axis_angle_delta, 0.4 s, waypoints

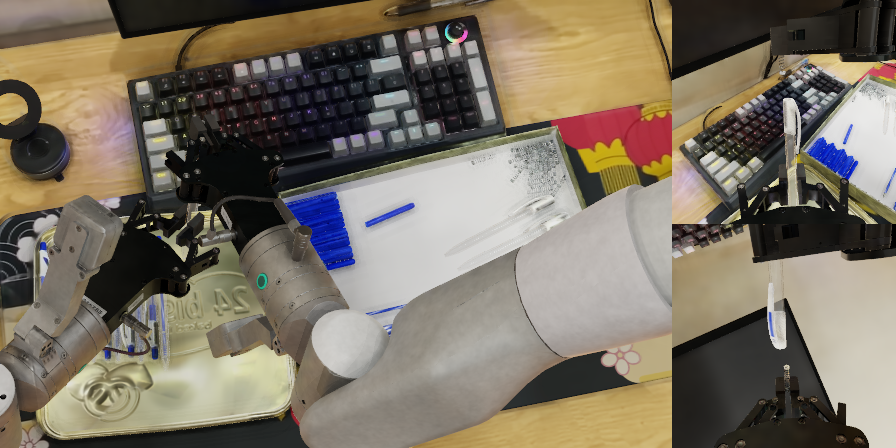R 496 78 238, 90 33 -27, -22 91 36, 4. L 457 110 132, 68 -65 -34, -67 -74 6, 8. Camera 108 18 1075, 33 -4 -94, -13 -99 0

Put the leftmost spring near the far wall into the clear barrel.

right position: -0.2 -0.1 -0.5; rotation: -0.60 0.48 0.64 0.2; gripper: 0.1
left position: 0.0 0.0 0.0; gripper: 0.0
